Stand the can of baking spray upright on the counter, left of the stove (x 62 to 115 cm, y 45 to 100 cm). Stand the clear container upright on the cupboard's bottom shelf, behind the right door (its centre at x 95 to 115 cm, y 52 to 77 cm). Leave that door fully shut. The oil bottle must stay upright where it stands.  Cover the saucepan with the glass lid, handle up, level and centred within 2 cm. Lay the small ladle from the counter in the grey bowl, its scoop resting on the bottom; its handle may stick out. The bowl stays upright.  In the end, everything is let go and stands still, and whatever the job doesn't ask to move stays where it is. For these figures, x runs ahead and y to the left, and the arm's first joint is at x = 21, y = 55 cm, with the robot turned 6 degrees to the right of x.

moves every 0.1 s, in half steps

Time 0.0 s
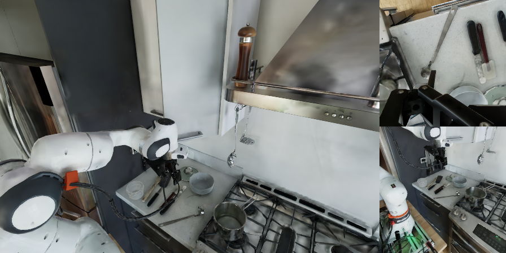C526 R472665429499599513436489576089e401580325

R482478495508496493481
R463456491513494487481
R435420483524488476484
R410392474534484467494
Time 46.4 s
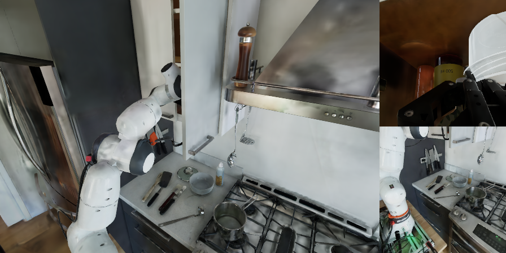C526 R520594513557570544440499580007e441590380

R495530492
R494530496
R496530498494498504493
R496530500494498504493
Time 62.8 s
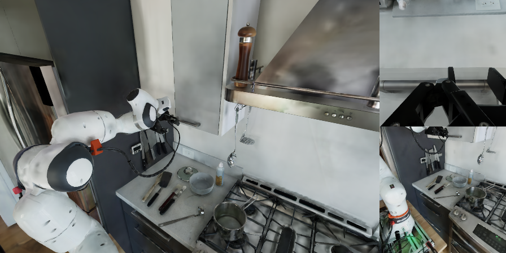C526 R476617495546567558423499563048e408577346

R499574514500514504500
R499578516500516504500
R498586522500518504500
R497568516500512504500
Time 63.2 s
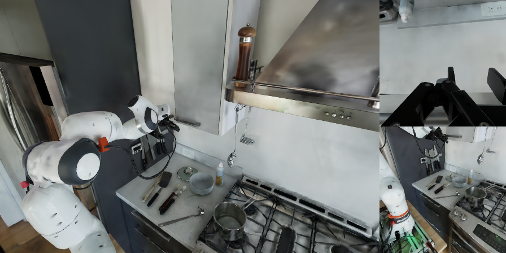C526 R476628498550569553429498570048e411577351

R497570520498512506500
R500572522498514506500
R498582528498518506500
R498566522498514504500
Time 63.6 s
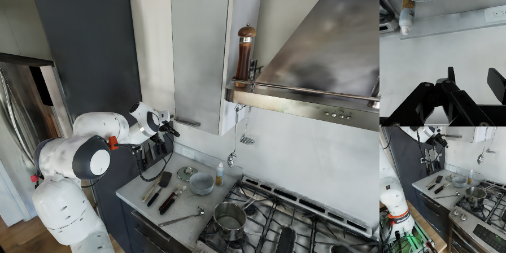C526 R476639501552570549434497575048e415578357

R498570524496516506500
R500574524494518506500
R498584528494520506500
R496568524496514504500
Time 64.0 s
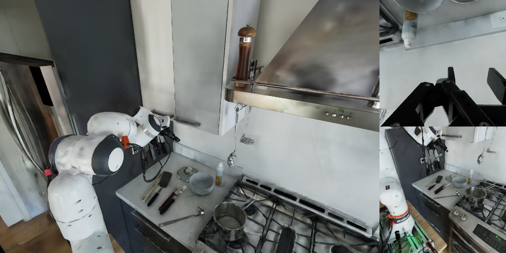C526 R477650505555572543441496581048e422580363

R496572526496514506500
R496578528494516506500
R492588533492518507500
R486572529494512506500
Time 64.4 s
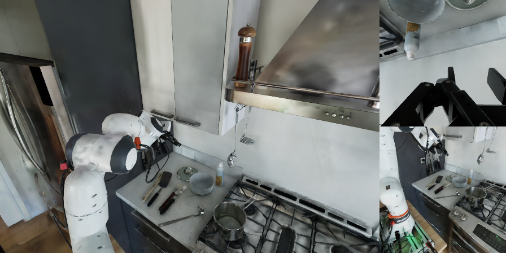C526 R478658508556573538448496585048e429582369

R486576531494512506500
R490580533494514504500
R490590535492516505500
R488574529492512505500
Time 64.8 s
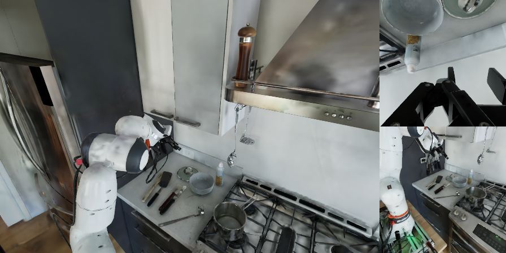C526 R478671513556576532456495590048e436588377

R492578533492512505500
R496582534492514505500
R499590538492516505500
R494574532492512503500
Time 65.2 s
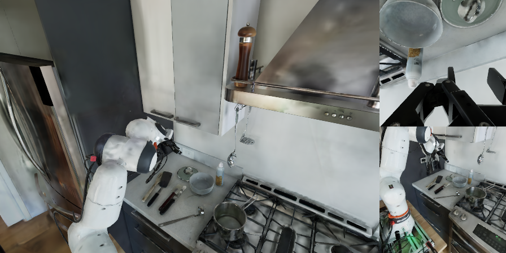C526 R480681517556579526464495593048e442594386

R497578536492512503500
R499578538492512503500
R501586542492514503500
R496570534494510502500
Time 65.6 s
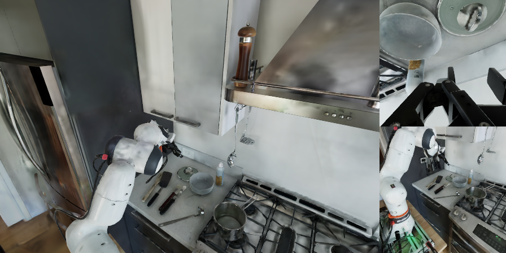C526 R482692522556581520471496596048e445603394

R499572540494510502500
R503574544492510501500
R505576548492512501500
R501564542492508501500
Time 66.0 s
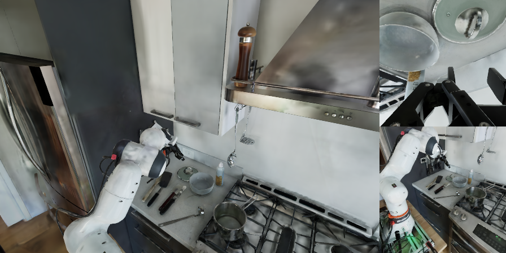C526 R485702527555582515479497598048e447612402

R497560540494506500500
R494550534494506500500
R494542532494504498500
R490538529494504498500
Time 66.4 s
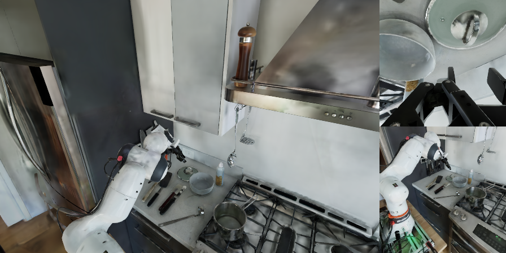C526 R488709531554583511484497599048e447621407

R486532525494502498500
R483526521494500498500
R481522517494498498500
R481520515492498499500
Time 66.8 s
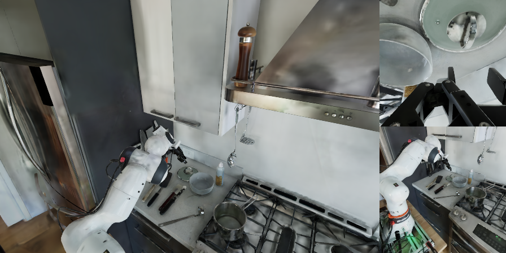C526 R490713533554583510487497599048e447627411

R481520515492498499500
R479520516492496499500
R475516514492494501500
R473510510492494501500
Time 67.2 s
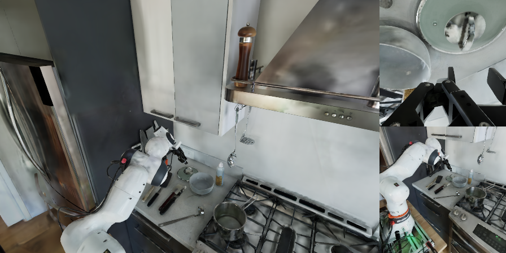C526 R491715535555583509489497599048e446631412

R472504506492492499500
R470502504492492499500
R470502502492492499500
R470502502490492499500
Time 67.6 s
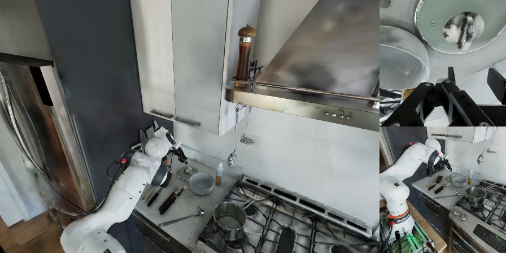C526 R490715535555583508489497599048e446632413

R472502500492492501500
R480500499494494500500
R492500499
R502498496
